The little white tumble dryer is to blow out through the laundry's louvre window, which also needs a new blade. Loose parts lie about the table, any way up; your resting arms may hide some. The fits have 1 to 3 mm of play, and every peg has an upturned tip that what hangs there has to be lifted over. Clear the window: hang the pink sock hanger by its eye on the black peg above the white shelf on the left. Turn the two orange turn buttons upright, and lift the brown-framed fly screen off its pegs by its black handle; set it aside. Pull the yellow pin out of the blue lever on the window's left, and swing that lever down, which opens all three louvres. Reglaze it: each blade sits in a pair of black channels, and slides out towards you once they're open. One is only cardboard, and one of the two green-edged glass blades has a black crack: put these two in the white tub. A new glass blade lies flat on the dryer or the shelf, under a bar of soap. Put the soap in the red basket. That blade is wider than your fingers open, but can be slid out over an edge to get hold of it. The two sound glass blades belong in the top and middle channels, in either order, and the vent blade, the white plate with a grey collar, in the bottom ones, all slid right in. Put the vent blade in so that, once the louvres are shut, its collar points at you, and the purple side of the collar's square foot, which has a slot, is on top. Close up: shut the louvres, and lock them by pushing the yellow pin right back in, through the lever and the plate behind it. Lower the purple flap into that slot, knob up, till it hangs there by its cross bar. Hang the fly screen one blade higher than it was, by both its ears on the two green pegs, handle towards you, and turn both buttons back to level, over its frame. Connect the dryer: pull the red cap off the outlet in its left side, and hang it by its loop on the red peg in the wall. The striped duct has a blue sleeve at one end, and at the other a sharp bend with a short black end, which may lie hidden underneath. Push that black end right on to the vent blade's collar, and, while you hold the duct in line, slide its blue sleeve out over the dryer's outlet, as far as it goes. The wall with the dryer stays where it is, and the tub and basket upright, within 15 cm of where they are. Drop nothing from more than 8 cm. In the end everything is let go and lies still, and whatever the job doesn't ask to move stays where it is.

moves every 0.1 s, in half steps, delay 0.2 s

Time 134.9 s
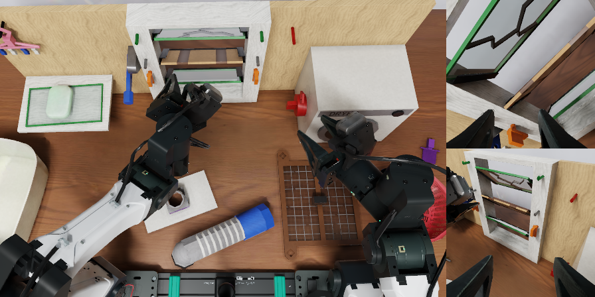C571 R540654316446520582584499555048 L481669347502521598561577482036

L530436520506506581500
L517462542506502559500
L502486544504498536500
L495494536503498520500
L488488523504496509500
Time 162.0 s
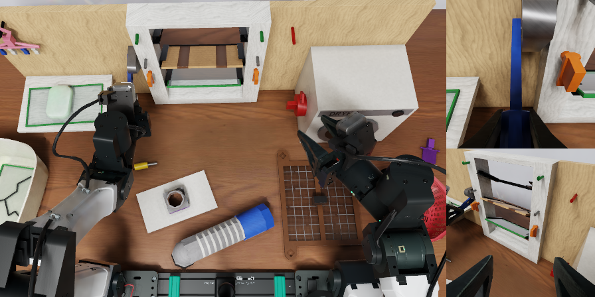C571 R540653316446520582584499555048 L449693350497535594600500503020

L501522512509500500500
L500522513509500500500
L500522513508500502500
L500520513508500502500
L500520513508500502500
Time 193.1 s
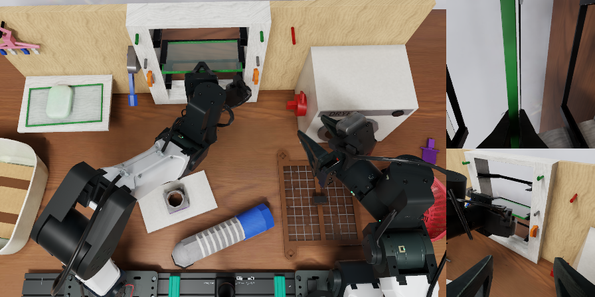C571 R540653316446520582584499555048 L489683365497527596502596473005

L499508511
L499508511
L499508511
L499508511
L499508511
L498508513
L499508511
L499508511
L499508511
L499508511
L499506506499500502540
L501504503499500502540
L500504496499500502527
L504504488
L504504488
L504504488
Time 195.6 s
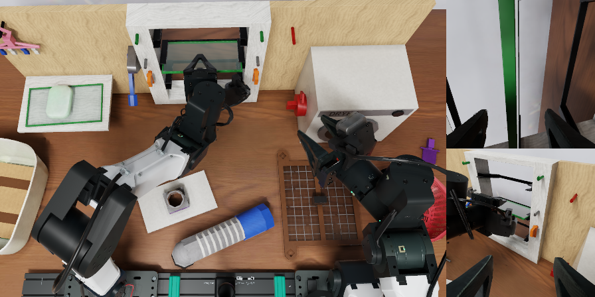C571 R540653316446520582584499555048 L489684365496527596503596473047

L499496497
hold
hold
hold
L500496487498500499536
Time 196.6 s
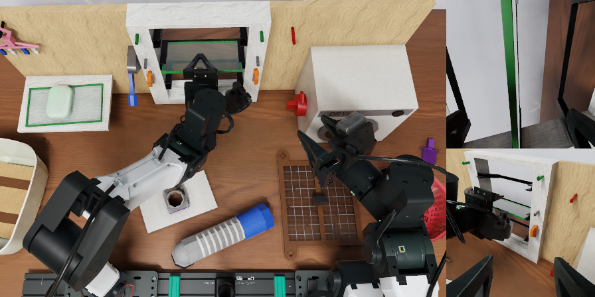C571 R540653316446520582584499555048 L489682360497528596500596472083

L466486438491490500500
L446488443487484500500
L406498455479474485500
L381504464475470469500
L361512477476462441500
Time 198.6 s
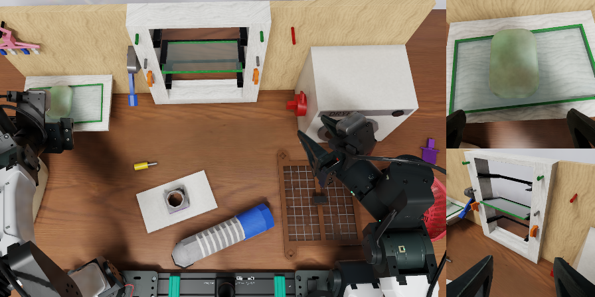C571 R540653316446520582584499555048 L407694335497571570600505499083

L492492521505500491500
L492492521504500493500
L491494518504500493500
L491494518504500493500
L492496512503500495500
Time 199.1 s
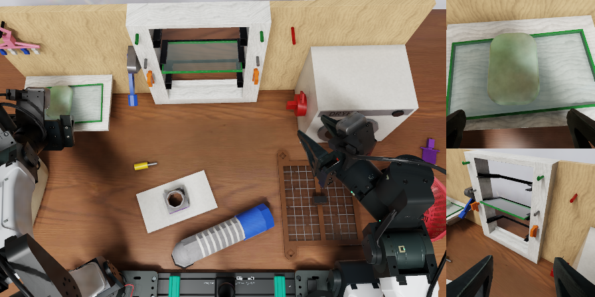C571 R540653316446520582584499555048 L407694337499571571600502500083

L495496506
L496496503
hold
hold
hold
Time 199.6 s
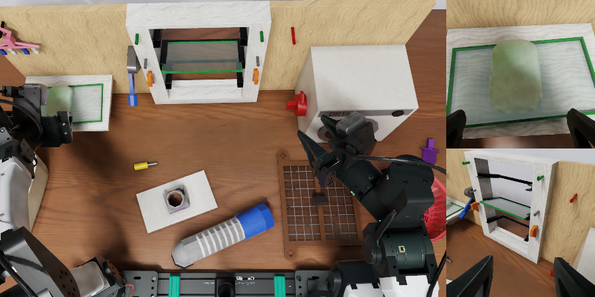C571 R540653316446520582584499555048 L406693339501570572600500499083

hold
L499510511
L498520521
L502532532498498499500
L502540537
L505536534
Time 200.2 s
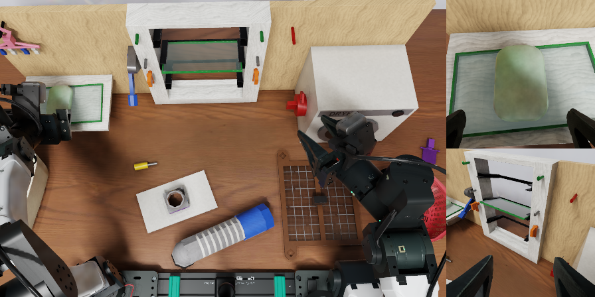C571 R540653316446520582584499555048 L404695341500569573600500500083

L506530528
L508518515
L507508508
L505504503
L505502503
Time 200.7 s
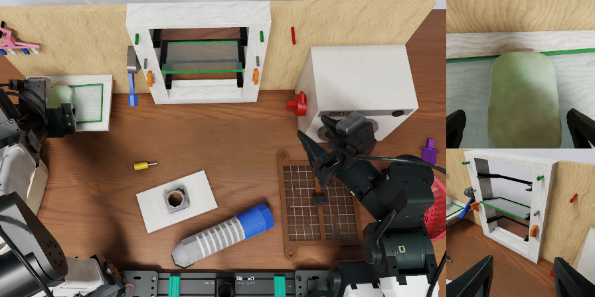C571 R540653316446520582584499555048 L404700347501569572600498501083

L505502503
L504502502
hold
hold
hold
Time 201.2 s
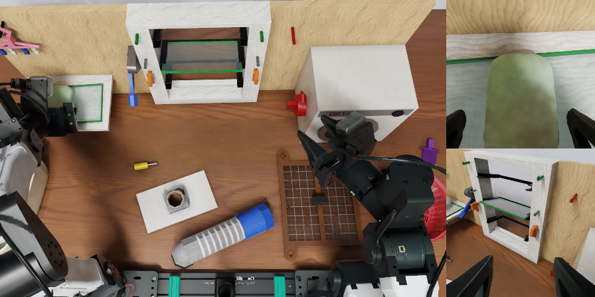C571 R540653316446520582584499555048 L405701347500569572600499501083

L503502499500498500462
L503502499500498500462
L503502499500500500483
L502502496500500500492
L502502496500500500492
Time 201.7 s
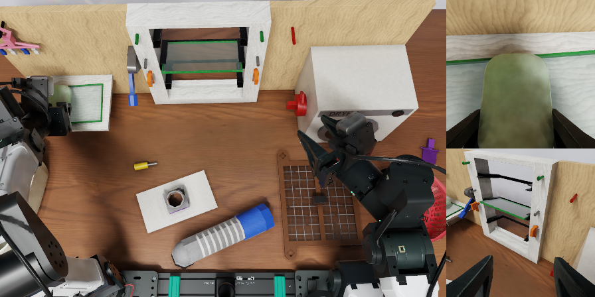C571 R540653316446520582584499555048 L405701347499569572600500502054

L502502496500500500492
L502502496
L502502496
L502502496
L502504496
L502502496
L502502496
L502502496
L502502496
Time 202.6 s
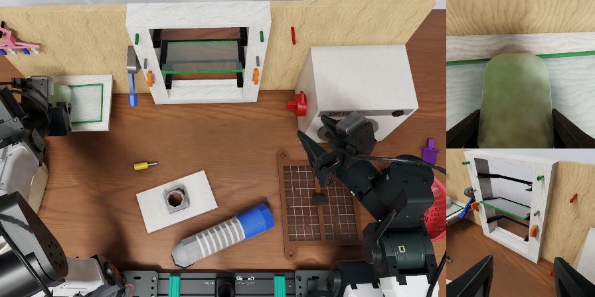C571 R540653316446520582584499555048 L405701347499569572600500502054

L502502496
R496504503488502505534 L502486496
R494506508478502512534 L502468496
R485506521452510525516 L522438488501514503490
R474500529432516537500 L536410487506528510490
R469496534416530547500 L572400483518548518490
R470496537408544552500 L602396484529564526490
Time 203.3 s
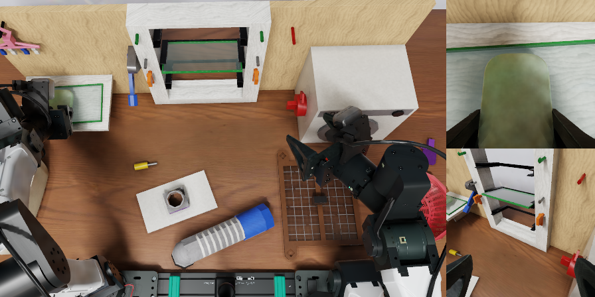C571 R538657317445532577583515553081 L407700343502574568600497501054

R469490534406556553500 L633416473528566528490
R468490533404566552500 L653452454520562528490
R463492533405574550500 L659480453513552527490
R460498536405580550500 L651488458511542526490
R449530539403582550500 L644498472510538525490
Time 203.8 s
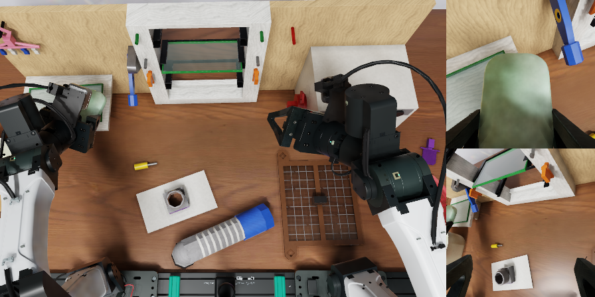C571 R531660321449563558582557511081 L428687337516567572595511469054

R436554542401582549500 L637502486508536524490
R429584534407572542500 L635508499507540522490
R426596527413562539500 L636512506505546521490
R433586513432546533500 L635524512503554520490
R442570509445534528500 L637520518505562521490
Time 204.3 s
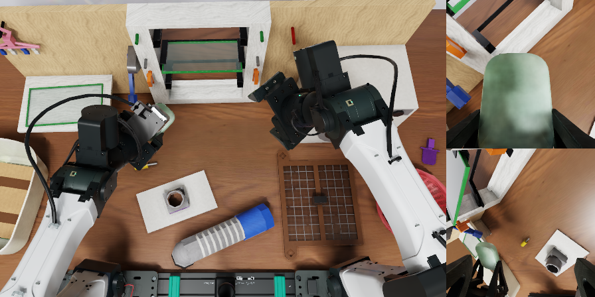C571 R520670329453582533554557437081 L463688330532567567574526438054

R458546499462522521500 L621502523511562514490
R468538493472514515500 L610494522512560508490
R479524489482506509500 L583488517512548504490
R486518488487502504500 L566484516512538499490
R491514491492500503500 L542476515511524496490
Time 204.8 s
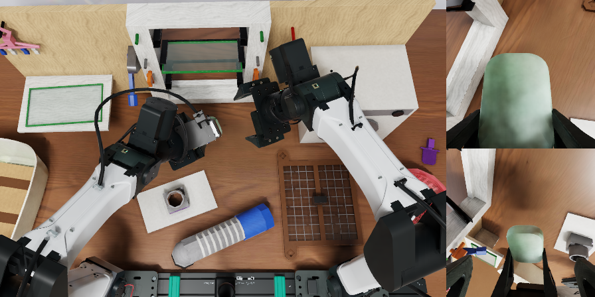C571 R511684332446582517529538412081 L489699329547575548541530414054

R493512492493500501500 L529472517511516496490
R493512492493500501500 L522470518509510496490
R493512492495500502500 L522470518509508496490
R495510493 L520472517507508495490
R496508494 L520472517507508495490
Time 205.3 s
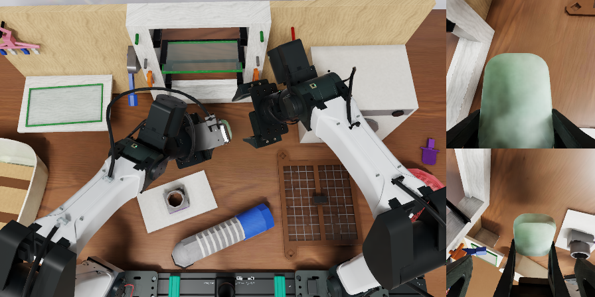C571 R510685332445582516528535411081 L493699328550574544531532410054

R497504496 L516478513507506495490
L510490507
L504498502
hold
hold
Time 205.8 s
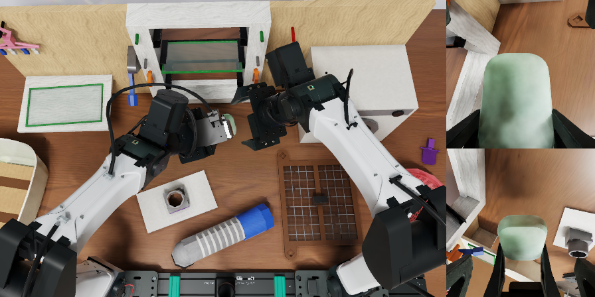C571 R510686331445582514527534410081 L495696330554572545529534411054

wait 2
R492506503
R483512503
R476526503499500497500
R476538503
R478546507497502496500
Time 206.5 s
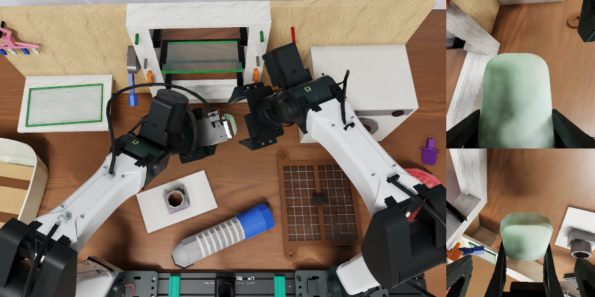C571 R507687331444581515528535411081 L496696330554571544529534410054

R480546508498504495500
R486540506498504495500
R491532504498504495500
R499520506498504495500
R504512506500504496500
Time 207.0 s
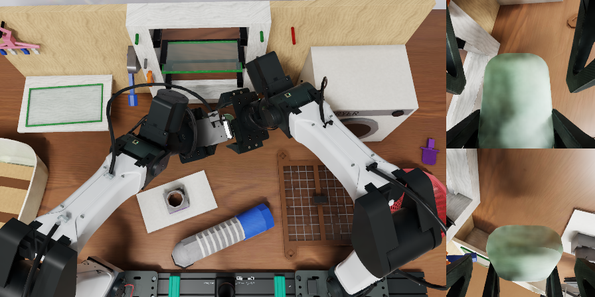C571 R501694331443581513529535411081 L496696330554571545529534410054

R506506505
R506504505
R506504505
R506502505
R504502504
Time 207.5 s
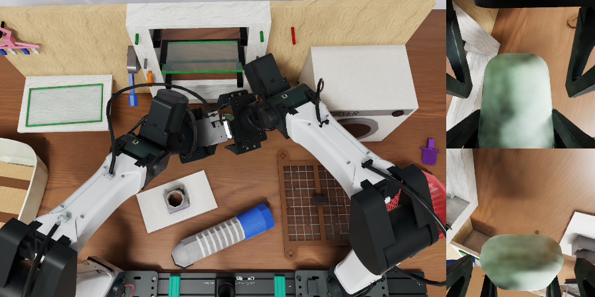C571 R501696332443581513528534410081 L496696331554571545529534410054

R503502504
hold
hold
R500500500500500500464
R500500500500500500464
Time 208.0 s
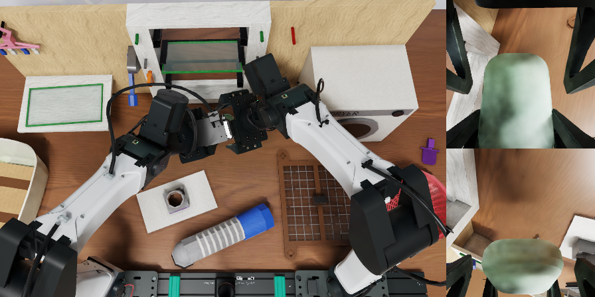C571 R501697332445582514528534410081 L496696331554571545529534410054

R500500500500500500483
R500500500498500499493
R500500500498500499493
R500500500500500500492
L500500500500500500531
L500498500500500500531
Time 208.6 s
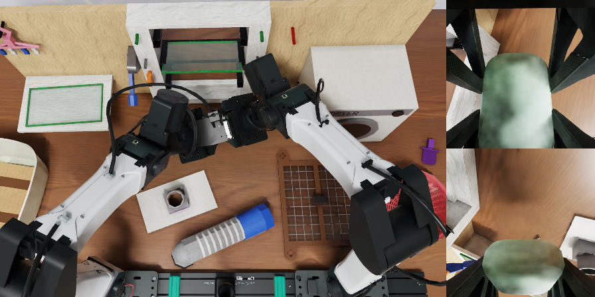C571 R501697332445582514528534410054 L496696330554571544529534410054

L500500500499500502518
R498494499
R498494499
R498494499 L497506496
R498494499 L497506496
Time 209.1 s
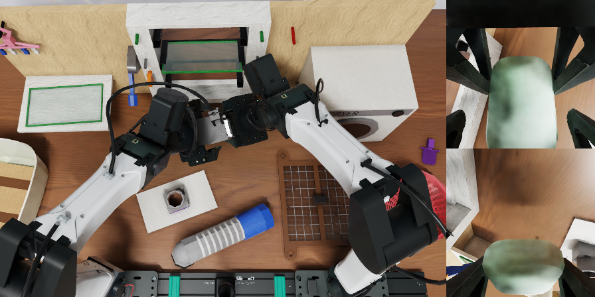C571 R502697332446583514528533410054 L496695331555571545529535411083

R498494499 L499504497
R498494499
R500494500
R500494500
R500494500
R500494500
R500494500
R499494502
R499494502 L492490494
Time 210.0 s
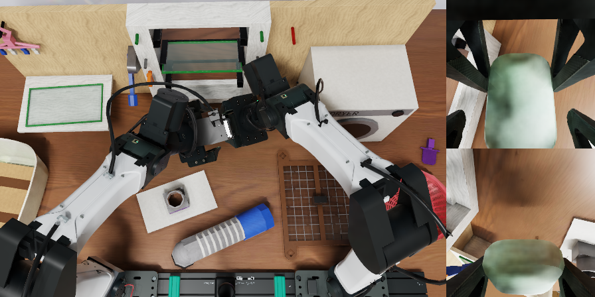C571 R502697332446583514528533410054 L496696331554571545529534411083

R499494502 L485480486
R499494502 L472458479
R499494502 L463432475507500495500
R499496502 L469432482510500494500
R499496502 L478442491510502494500
R499496502 L488464496507502495500
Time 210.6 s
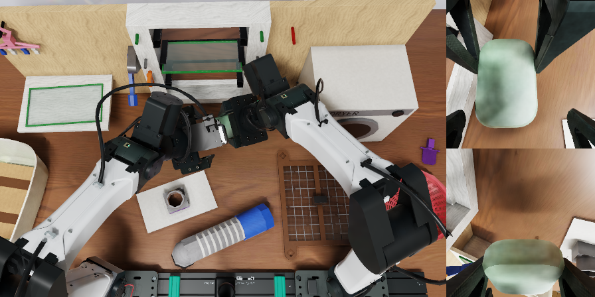C571 R502697332446583514528533410054 L492693325552575542528531409083

R499496502 L493476501506502496500
R499496502 L495480502504502496500
R499496502 L495482502504502496500
R499496502 L496480503505502494500
L496480503505502494500
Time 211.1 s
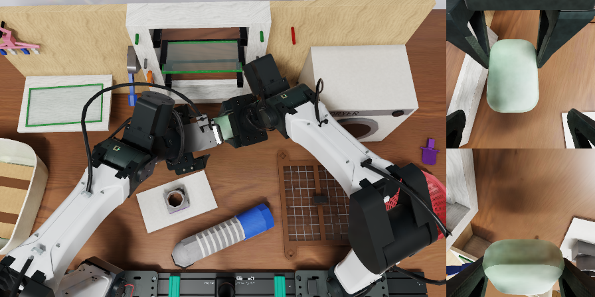C571 R502697332446583514528533410054 L490690324552574543528532410083

L499484502504502496500
L500488500
L500494500
L499496502
hold
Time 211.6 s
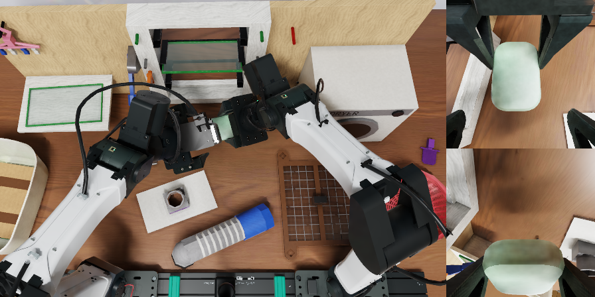C571 R502697332445583514528533410054 L490688324554572544528533410083

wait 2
R500490487498504499490 L489492504500494496500
R499482470499508497490 L477484506501490489500
R527470438497518492490 L446462509499478475500
R558474408493530483490 L423450506497468462500
R610498415488538476490 L403444493495460453500
